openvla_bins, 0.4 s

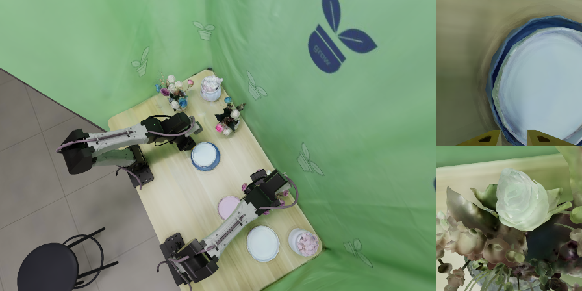R 200 173 893, 36 6 93, 41 88 -21, 93. L -117 -11 987, 49 25 83, 53 67 -51, 13. Camera 1035, 0 -24 -97

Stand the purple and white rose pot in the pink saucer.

131 125 134 128 128 128 255 120 129 123 128 128 128 38
